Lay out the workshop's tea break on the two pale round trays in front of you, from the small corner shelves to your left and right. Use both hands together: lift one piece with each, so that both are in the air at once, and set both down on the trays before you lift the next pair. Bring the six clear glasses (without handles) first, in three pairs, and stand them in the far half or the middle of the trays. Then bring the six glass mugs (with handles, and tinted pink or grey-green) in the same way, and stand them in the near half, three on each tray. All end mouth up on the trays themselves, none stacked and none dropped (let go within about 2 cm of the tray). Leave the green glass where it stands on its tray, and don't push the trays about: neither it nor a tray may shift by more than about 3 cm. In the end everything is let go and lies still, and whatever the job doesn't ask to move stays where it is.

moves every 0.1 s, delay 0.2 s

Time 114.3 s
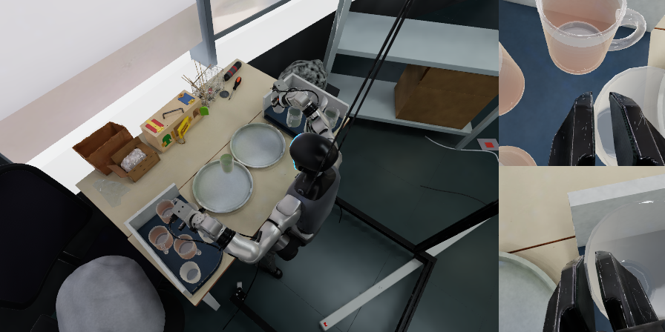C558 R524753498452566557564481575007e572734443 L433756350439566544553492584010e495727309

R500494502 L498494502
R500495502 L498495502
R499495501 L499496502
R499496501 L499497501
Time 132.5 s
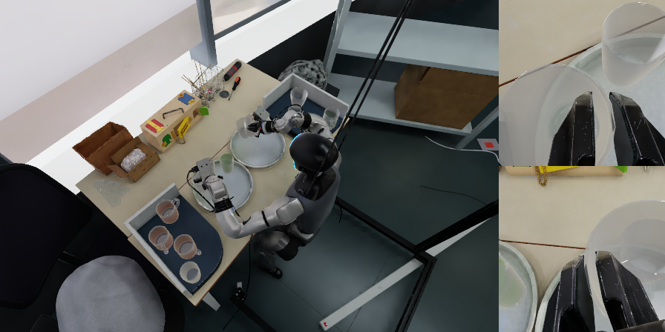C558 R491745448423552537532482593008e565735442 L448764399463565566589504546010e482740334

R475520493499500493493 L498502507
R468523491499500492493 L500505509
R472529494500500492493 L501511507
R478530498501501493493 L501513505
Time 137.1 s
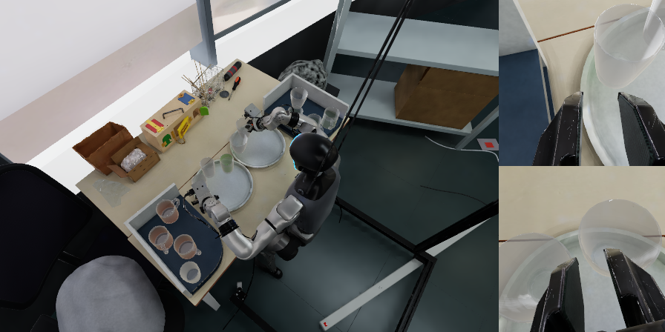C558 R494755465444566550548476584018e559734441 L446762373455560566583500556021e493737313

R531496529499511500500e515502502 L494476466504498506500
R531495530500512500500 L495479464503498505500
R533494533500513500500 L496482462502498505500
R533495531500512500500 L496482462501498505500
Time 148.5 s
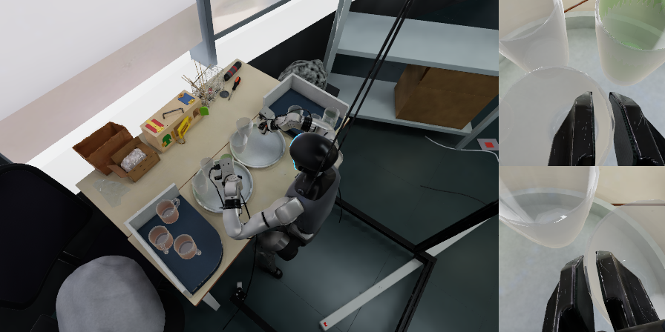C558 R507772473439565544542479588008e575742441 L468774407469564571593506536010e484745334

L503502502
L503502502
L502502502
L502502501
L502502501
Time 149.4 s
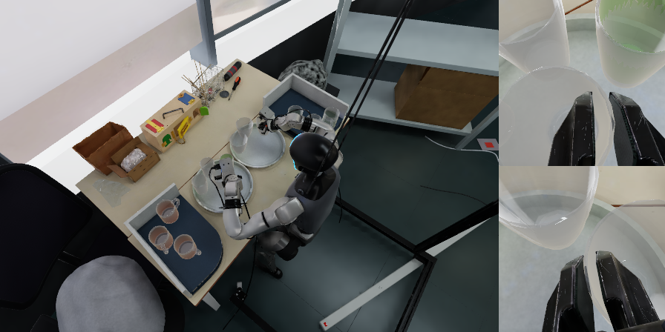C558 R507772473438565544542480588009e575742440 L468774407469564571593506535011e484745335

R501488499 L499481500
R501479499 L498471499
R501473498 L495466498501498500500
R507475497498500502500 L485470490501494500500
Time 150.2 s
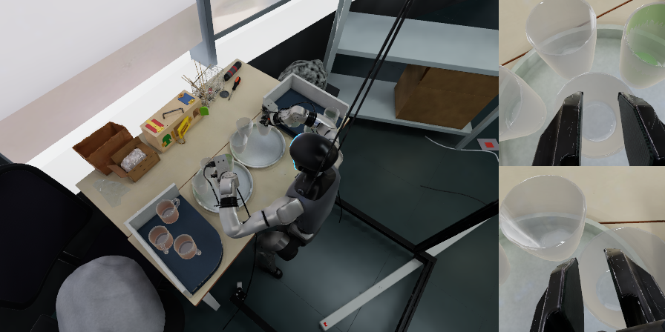C558 R510759474436562545545483587019e579737441 L461763402464566566590507542021e482738333

R524483497497502510500 L469485476502487500500
R512483496498500509500 L478488484502491500500e501499495
R514483497499499509500 L479489483503490499500e502501495
R523486500499499509500 L474488477503488500500
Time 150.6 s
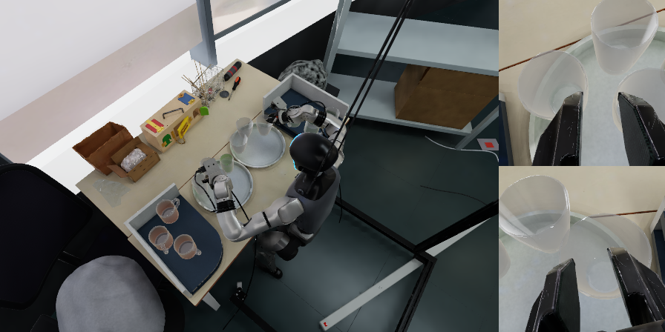C558 R518756474433558546549489586023e589735439 L453760394456566561584506553021e483735329

R530485501499499509500 L469487471502485500500
R527478501500497510500 L470487472503485500500
R528476503501496509500 L471487471503484500500
R527478504502496507500 L474488473503485500500
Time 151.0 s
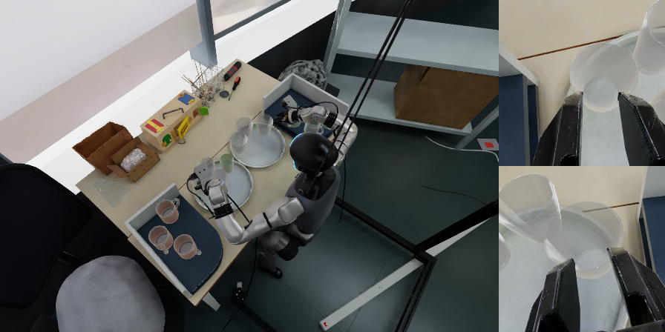C558 R529754474428555543550497587023e599733434 L444758385448566554575505566021e484735326

R529480507503496505500 L474488473504485500500
R534486507502496503500 L474489470504484500500e502500496
R534491507501497500500 L476489472504485500500e501502498
R534494506500497499500 L475489470503485501500
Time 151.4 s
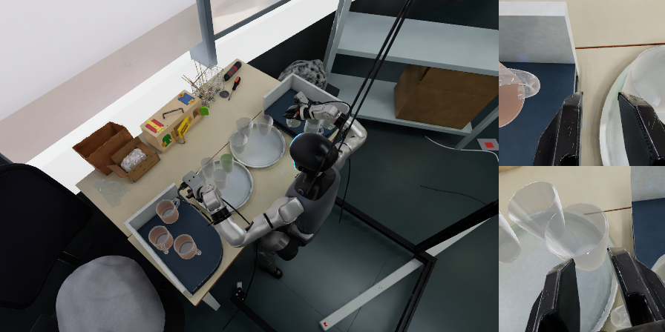C558 R540749475422550539544500590023e606732428 L435756375440566545561502579021e484733324

R535496506499496498500 L474490467503485502500
R536499506498497497500 L475492467503485502500
R534499506498497496500 L475491467503485503500
R533501504498497496500 L475491466502486503500
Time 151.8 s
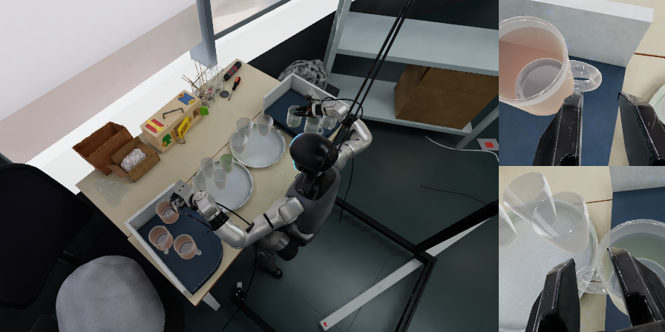C558 R551748477421551534540500592023e609731424 L427754364432565535546500589021e485733322

R533502504498497496500 L475493464502486503500
R524501503499498497500 L482494474501490503500
R521502503498498497500 L485496477501492503500
R518503501498498497500 L486497478500493503500
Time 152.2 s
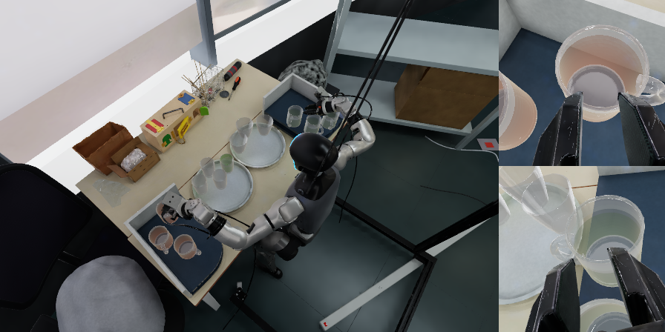C558 R562748479422555531537500593023e611730423 L420754353426563525531499595021e486731321

R518504502498499496500 L486497477500493502500
R516504501498499497500 L488497481500494502500
R513503501498499497500 L491496485500495502500
R511503500498500497500 L492496488500496503500
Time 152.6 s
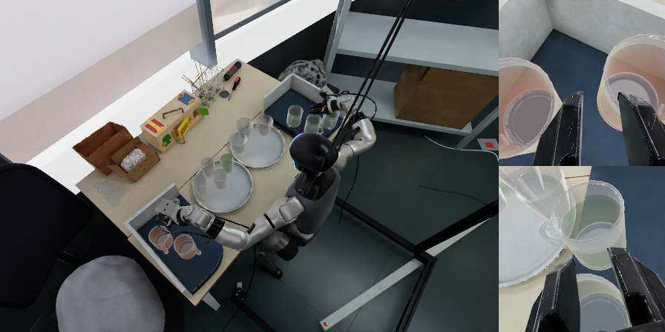C558 R567748479422557527534500594023e611729422 L416754346424562519524500597021e486731320

R509503500498500497500 L493496489500497503500
R509503500498500498500 L494496490499498502500
R509503500498500498500 L495496491499498502500
R508504499498500498500 L495497491499498502500
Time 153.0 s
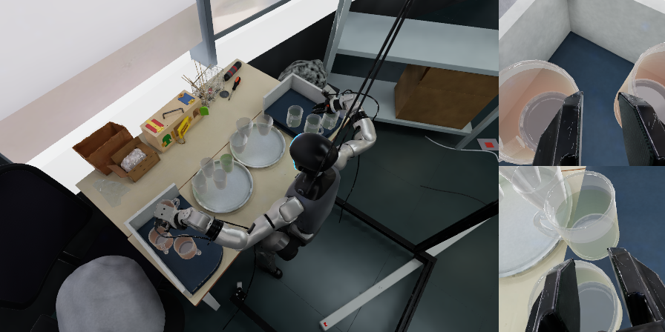C558 R569748479423558526533501595023e611728423 L414755343423562516520500598021e486730320

R508504499498500497500 L495496491500498502500
R506503500 L496496493
R504503500 L497496496
R502502500 L498494498
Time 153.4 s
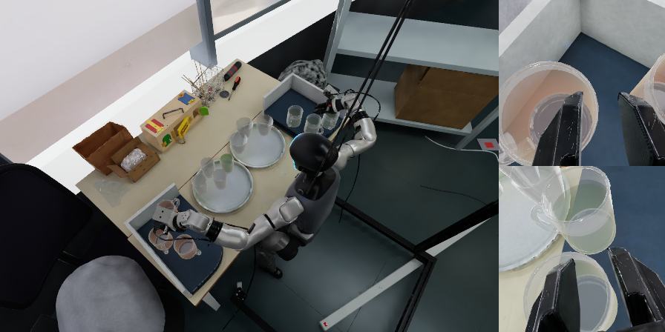C558 R571748479424559525532501595023e611728423 L413755340423562514518500598021e486730320

R502503499 L498494499
R502503499 L498494499
R502503499 L498495499
R502502500 L499497499
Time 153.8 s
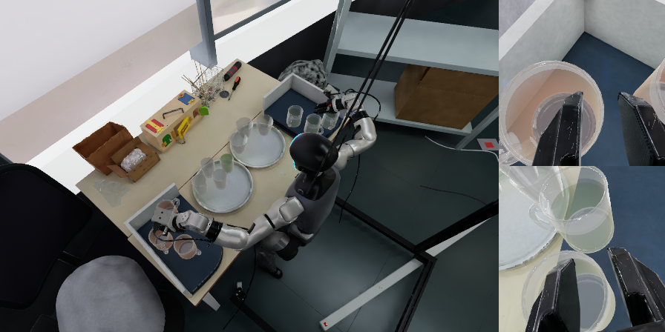C558 R571749479424560525532501595023e611727423 L413755340422561514518500598021e486730320

L499497500
hold
hold
hold
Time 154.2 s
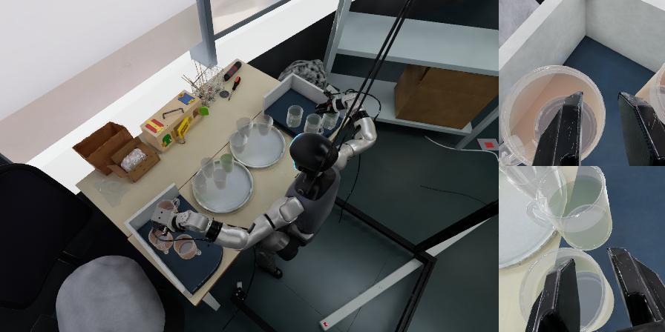C558 R572749479425561525533501595023e611727423 L412754340422560514518500598021e486730320

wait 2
R497508500499500498500 L497507500499499498500
R495516500498500497500 L494514500499499496500
R495521500498500496500 L494520499498499495500
R495522499499499496500 L496524497498500495500
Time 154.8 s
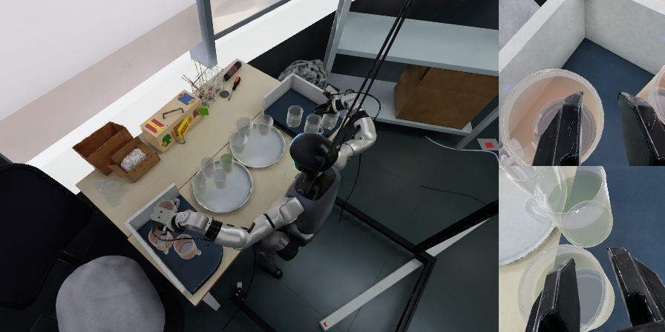C558 R572752479426563525533502594023e611728423 L411755341422561514518500598021e485730321

R496514499 L498516498498500497500
R497510500 L499510500
R499508500 L499508502
R499505500500500501477 L499506502501500500479
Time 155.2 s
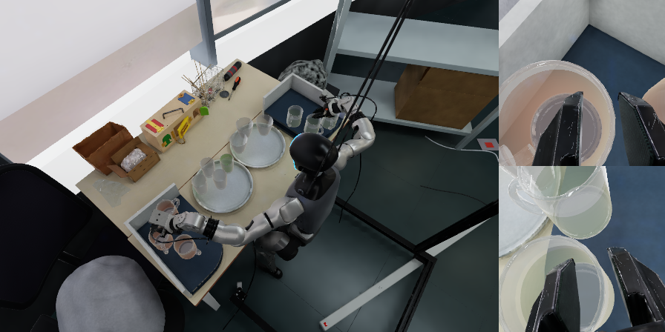C558 R570757479428566523533502595023e610729424 L410760340425565512517501598021e484731324

R500503500500500501477 L500505501500500500479
R500501500500500501490 L501503501500500499492
R500501500500500500492 L501503502500501499493
R500501500500500500492 L501504502500501499493
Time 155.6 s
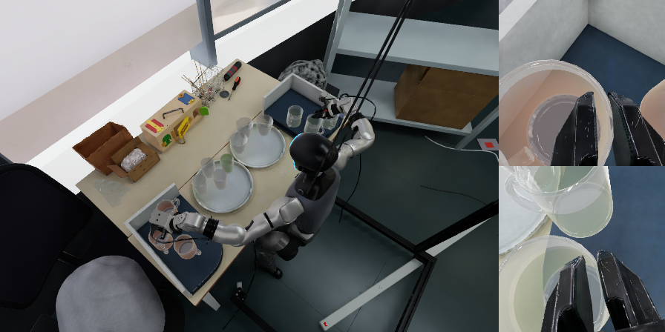C558 R570758479428565523532502595009e610729424 L410761340424564513517501598009e484731324

R500501500500500500492 L501504502
R500496500 L501498501
R500490500 L501493501
R500483500 L501486501
R498476501 L499478499
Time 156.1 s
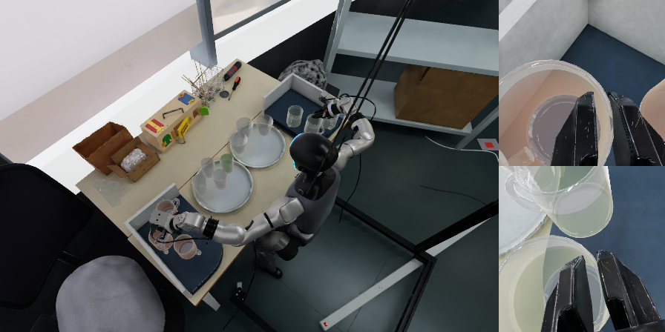C558 R571758479429566523533503594009e610729424 L410761340425565513518501598009e484730324

R496480501 L498482497
R497488501 L499491496
R498494501 L500497497
R498495500 L499495498
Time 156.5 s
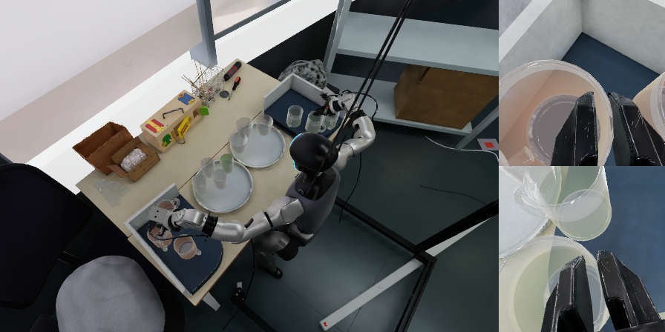C558 R571753479429566523533502594009e610727424 L410757341426566513519501598009e483728325

R498496500 L499495499
R498496501 L499494499
R498497500 L499495500
R498498500 L499497500
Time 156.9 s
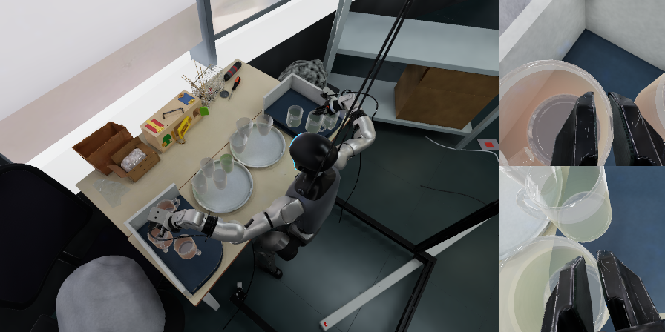C558 R571753479429566523533502594009e610727424 L410756340426566513518501598009e483728325

R499498500 L499498501
L499498501
hold
hold
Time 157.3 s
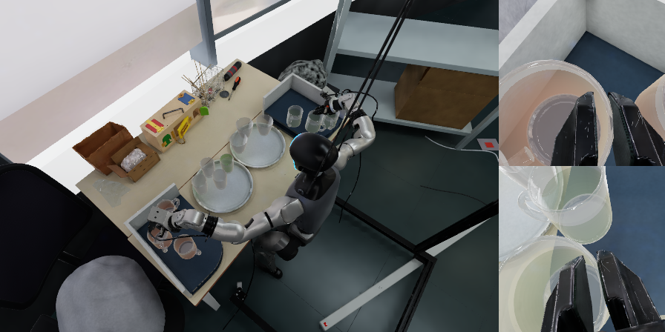C558 R570752480428566524533502594009e610727424 L410756340425565513518501598009e483728325

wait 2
R494501496 L505490503500502501493
R489501493500500501492 L510481506499504503493
R484501490500500502492 L518472512498508505493
R483502489500501503492 L522469516498510505493
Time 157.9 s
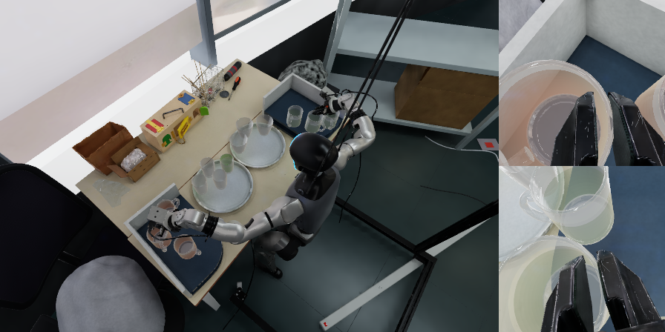C558 R568752478428566523532502595009e610727424 L411752340424564513519502598009e484727324

R482502488 L523467518499511506493
R479502487 L526470521501512506493
R475502486500500502492 L529475522501513505493
R476503486 L528476523502514505493
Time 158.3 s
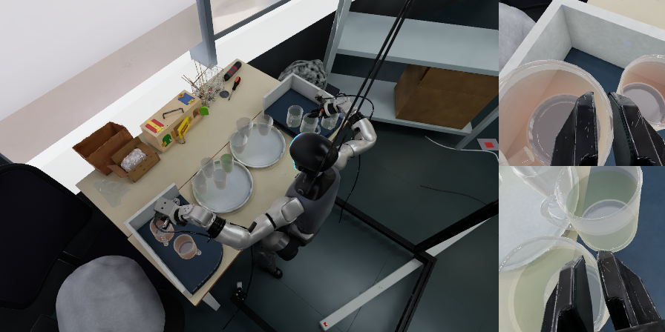C558 R562753474427564524532502595009e611729422 L418743345422559520530507595009e487725318

R475505485500500503492 L528480527503515506493
R473506485 L530486528503516506493
R476506486 L526488525503514505493
R475507486499500501492 L526491524503515504493
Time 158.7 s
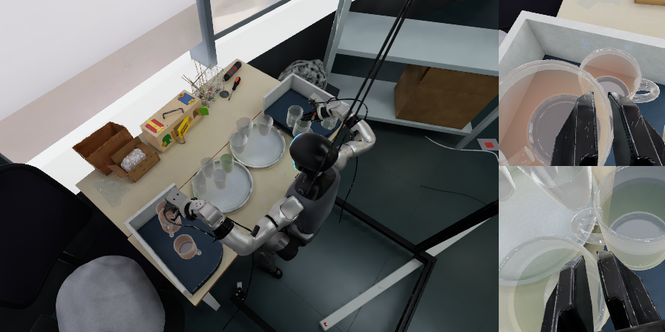C558 R553754470425561524532502595009e611731423 L428738353424555535546508588009e490725314

R473508486 L527497525502516503493
R476507488499499502492 L524502521501514502493
R477509487 L524502521501514502493
R473508488 L527504523501516502493
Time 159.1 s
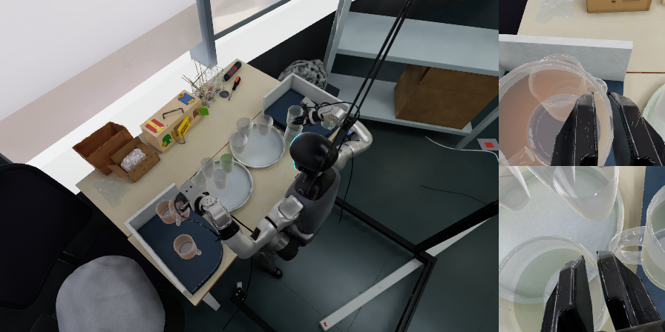C558 R544755465424560524531502595009e609733425 L437736362429550550561508579009e491729314

R475506488 L524505520501514501493
R475507488499499500492 L525505520500514501493e504503495
R474508488 L526506521500514502493e504501495
R476506489 L525505521501514501493
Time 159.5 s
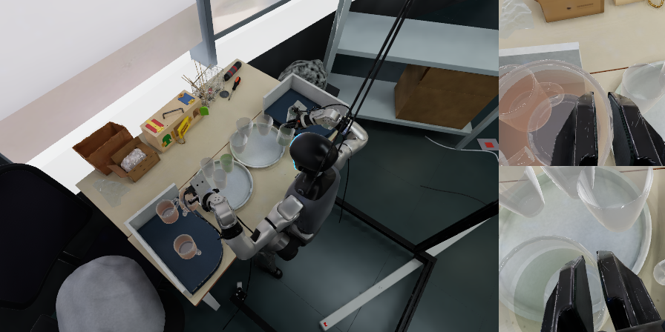C558 R535757462423559524531502595009e605734428 L445738369438549562574509567009e491732313

R475506488 L526502523502514501493
R473506488 L527505523501515501493
R475504488 L526507522501514500493
R477506488499500498492 L527508521500514500493
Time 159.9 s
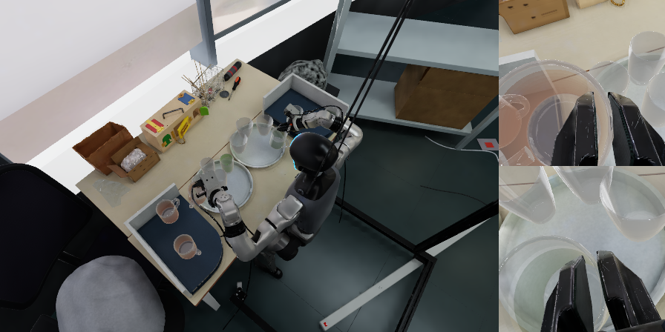C558 R525757458423559524530501595009e600735432 L455739378449547573585511552009e492733313

R475505488 L527507522500514501493
R475504488 L528507522500514500493
R478508488499499497492 L529509522500513499493
R478507490499500496492 L531510523500513499493
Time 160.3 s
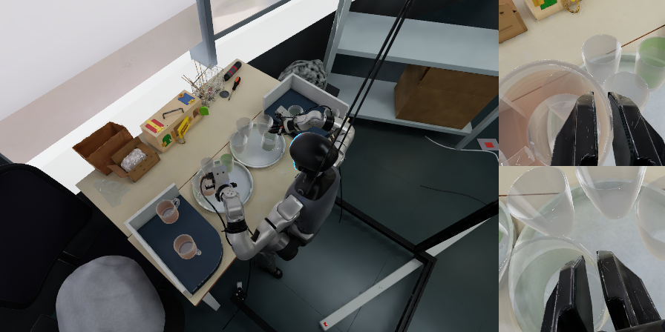C558 R516756454422558523529501596009e592736437 L465741386463546581593512535009e490734314

R476504490500500497492 L533510524500514499493
R478505490499501497492 L533512524500512498493
R481506490499501497492 L533514523500511496493
R481505490499501497492 L534516523499511495493
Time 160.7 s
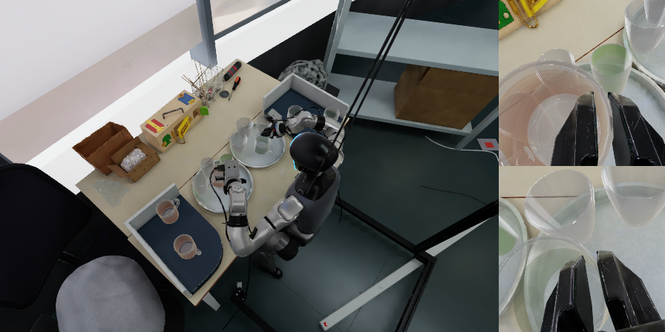C558 R507757450424561523529500596009e583739440 L476742395476545586597514519009e488734318

R487503494 L522513515499507496493
R488503494499500498492e481509500 L520517515496505495493
R488504494500501498492e480510499 L521521517495503493493
R485501493499501499492 L525523520494505492493
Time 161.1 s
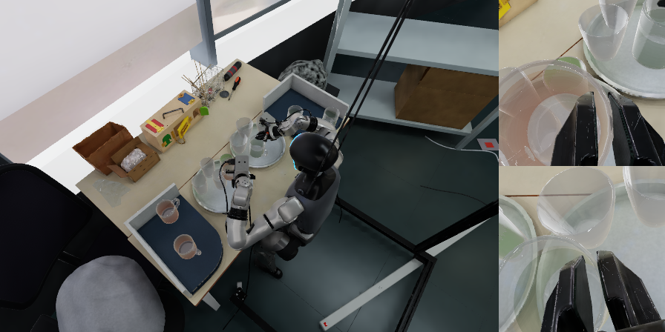C558 R503760448427564524531500595009e576741441 L486746402487546588599512509009e485735324

R489504497 L517533518490501491493
R491509495500500498492 L509537518487498492493
R493507496 L504532512488498494493e496504522
R495510500 L499530508488497496493e498502517
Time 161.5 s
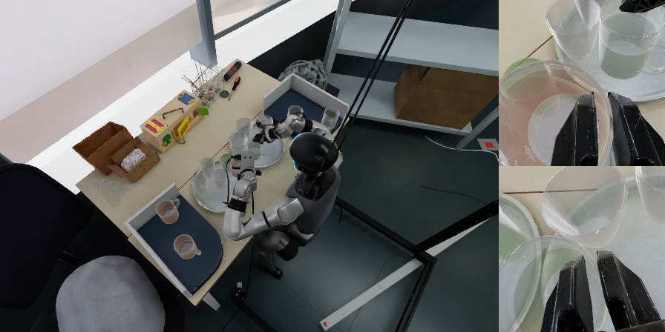C558 R499762445428566522531502595009e572744440 L493754410495553585600504504009e482738333

R496514500 L496529507489496497493
R496511500e499513494 L498521507493497497493
R495505499502499503492e497511495 L497520502496498499493
R495501499502499503492 L498518501
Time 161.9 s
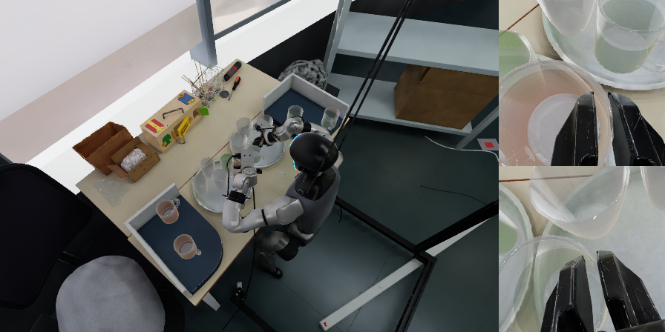C558 R500769446430568523533501595009e572747439 L493763412495563577600500507009e481740339

R496501501503500502492 L500518501
R494500498502499502492 L501513502
R494500498502499502492 L501511502
R494500497 L502507502
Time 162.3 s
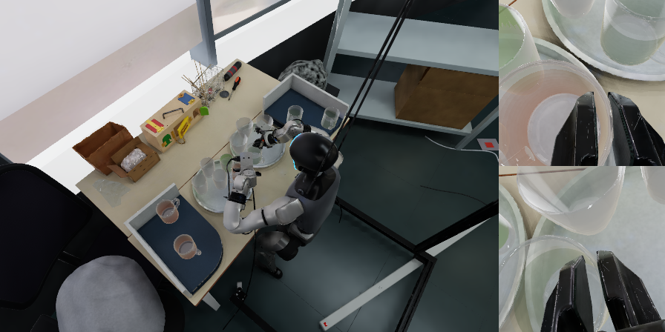C558 R500770446430567524533501594009e572749437 L492769412493565576600500509009e482743339

R495500497 L503507502
R495499497 L503507502
R495500498 L503508502
R494499497 L502508502
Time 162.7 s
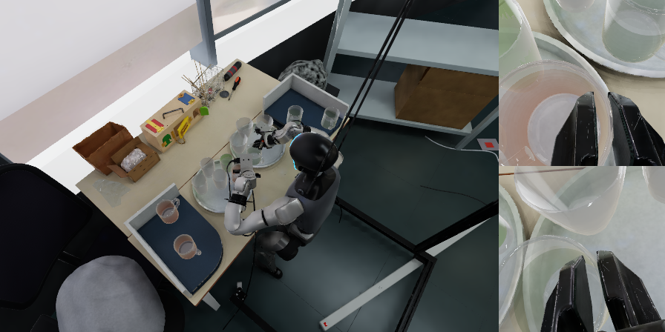C558 R500772446430567524533501594009e572750437 L492772412493565576600501509009e483745338

R494499497 L502505501
R495498498 L502502501
R495497498 L502501501
R495497498 L502501501
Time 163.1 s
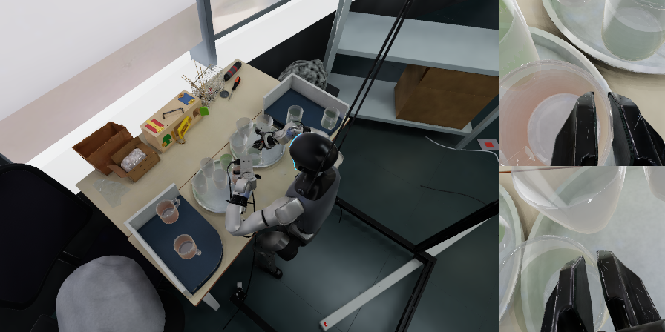C558 R500773446430567524533501594009e572750437 L492774412493565576600501508009e484746338

R496497498 L502501501
R496497498 L503500501
R497497499 L502500501
R498497499
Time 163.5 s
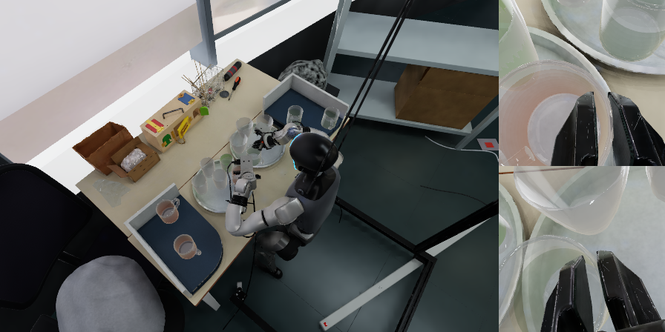C558 R499773445429567524532501595009e572750437 L492774412494564576600500508009e484746338

hold
hold
hold
R499499499500499501514 L500500500500500500514
R500500499499499501512 L500500500500500500512
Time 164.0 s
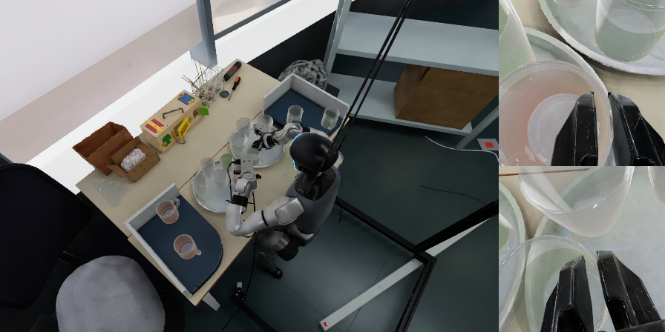C558 R499772445429566524532500595009e572750437 L493774412494564576600500508009e484746338

R500500500500500500508 L500500500500500500508
R502502502
R502502501
R501502500
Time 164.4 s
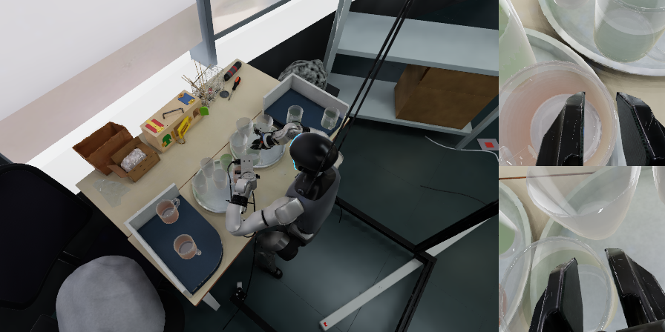C558 R498771445428565523531501595020e572750437 L493774412494564576600500508019e484746338

R501495500 L500491500
R501489500 L500481500
R501480499 L499475499
R501476499 L497475497500500500500
